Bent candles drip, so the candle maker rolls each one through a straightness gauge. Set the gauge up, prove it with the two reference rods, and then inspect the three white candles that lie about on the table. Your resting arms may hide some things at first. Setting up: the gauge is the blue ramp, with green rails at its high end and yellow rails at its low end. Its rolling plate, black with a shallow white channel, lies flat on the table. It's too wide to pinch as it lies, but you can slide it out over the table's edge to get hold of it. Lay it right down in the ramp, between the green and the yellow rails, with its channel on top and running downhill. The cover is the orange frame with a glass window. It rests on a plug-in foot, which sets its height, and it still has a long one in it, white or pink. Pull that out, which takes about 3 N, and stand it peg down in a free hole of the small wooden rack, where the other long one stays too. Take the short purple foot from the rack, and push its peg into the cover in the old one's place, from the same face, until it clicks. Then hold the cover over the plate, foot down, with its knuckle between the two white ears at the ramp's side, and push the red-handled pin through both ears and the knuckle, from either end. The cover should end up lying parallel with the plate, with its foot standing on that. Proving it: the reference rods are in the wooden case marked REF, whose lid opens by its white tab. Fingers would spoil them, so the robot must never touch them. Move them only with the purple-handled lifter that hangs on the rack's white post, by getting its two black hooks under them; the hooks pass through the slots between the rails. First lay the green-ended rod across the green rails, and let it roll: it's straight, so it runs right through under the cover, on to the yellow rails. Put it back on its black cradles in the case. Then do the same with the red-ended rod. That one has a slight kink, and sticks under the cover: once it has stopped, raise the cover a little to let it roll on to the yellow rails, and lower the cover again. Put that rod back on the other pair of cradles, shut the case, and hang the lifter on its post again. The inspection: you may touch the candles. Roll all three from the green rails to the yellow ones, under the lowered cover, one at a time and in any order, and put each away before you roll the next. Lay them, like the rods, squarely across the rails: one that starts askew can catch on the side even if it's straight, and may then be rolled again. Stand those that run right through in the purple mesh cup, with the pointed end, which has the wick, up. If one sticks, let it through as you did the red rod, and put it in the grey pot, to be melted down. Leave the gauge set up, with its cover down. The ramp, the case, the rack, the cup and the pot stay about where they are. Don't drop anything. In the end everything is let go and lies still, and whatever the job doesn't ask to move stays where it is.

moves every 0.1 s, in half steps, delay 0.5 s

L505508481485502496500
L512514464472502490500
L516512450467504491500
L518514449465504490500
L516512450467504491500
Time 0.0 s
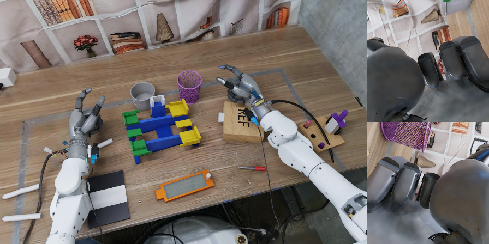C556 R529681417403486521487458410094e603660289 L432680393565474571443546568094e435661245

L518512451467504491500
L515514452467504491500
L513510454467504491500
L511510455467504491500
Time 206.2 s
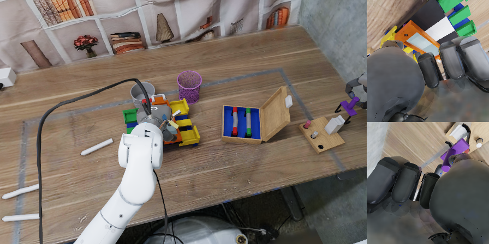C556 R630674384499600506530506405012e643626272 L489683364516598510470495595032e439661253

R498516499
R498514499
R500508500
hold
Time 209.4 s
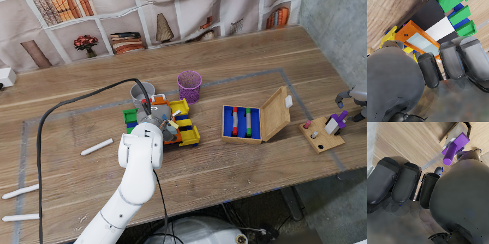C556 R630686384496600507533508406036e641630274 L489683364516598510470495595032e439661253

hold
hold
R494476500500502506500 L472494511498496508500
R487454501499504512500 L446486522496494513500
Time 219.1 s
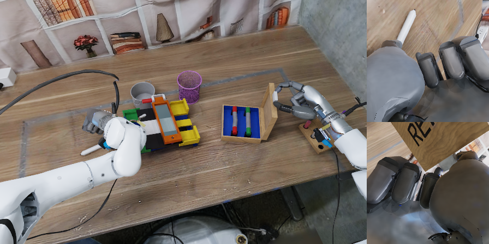C556 R571675389411538524477506403034e618659255 L430706372454588486453489588036e419625282

R446520499494498463500
R448524500494498461500
R449528498494500461500
R451532499494500463500
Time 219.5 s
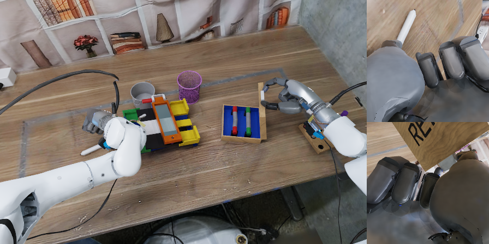C556 R562676390423559523478509403034e621657255 L430706372454588486453489588036e419625282

R451536499493498465500
R451540497492498462500e493484585
R453542497492498462500e483484591
R454544495492498462500
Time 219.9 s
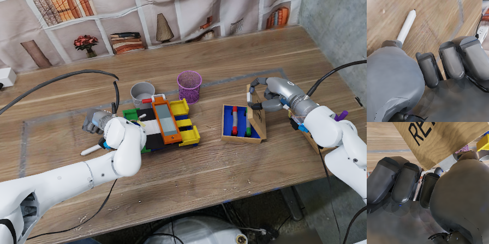C556 R552679391446581521481513403034e623655264 L430706372454588486453489588036e419625282

R455546496492498462500
R459548497492496462500
R461550497492496462500
R465550498494498463500
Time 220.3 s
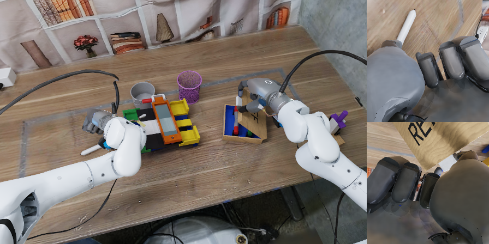C556 R544685392470594519484515402034e622653279 L430706372454588486453489588036e419625282

R469550498494498463500
R474548497493498467500
R478544498494498471500
R484534498496500476500
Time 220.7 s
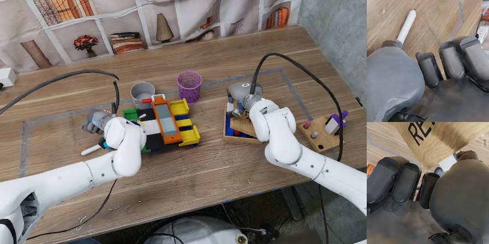C556 R538694393498599515489515402034e613652294 L430706372454588486453489588036e419625282

R488528499497500481500
R492516498496498491525
R496506499499498498525
R498500501500500500512
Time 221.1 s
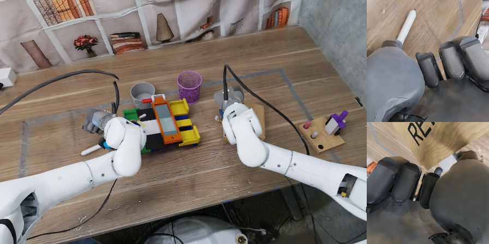C556 R534703393523597512492514401034e602653303 L430706372454588486453489588036e419625282

hold
hold
hold
hold
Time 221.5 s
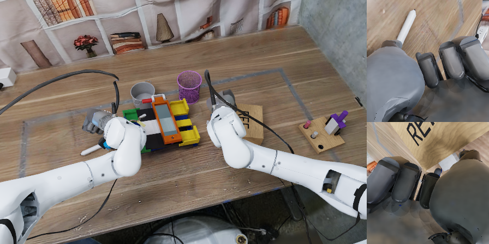C556 R532708392533594510494513401048e595654306 L430706372454588486453489588036e419625282

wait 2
R493476496501500498500
R483452493499500496500
R480460498
R488482505
R498498499
hold
